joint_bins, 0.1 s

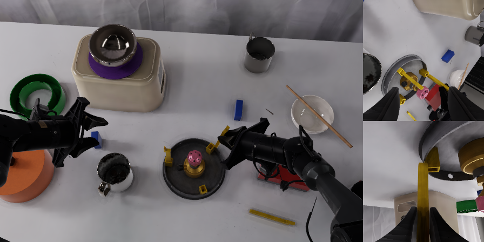R joints 7 105 -57 80 32 78, 389 -79 101, 42 63 -66, -79 61 8, 12. L joints 10 84 -58 -51 60 -15, 338 219 209, 41 -58 -71, 62 -39 68, 48. Camera 5 6 981, 43 3 -90, 7 -100 0

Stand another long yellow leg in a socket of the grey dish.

127 129 127 133 132 127 0 128 128 128 128 128 128 122
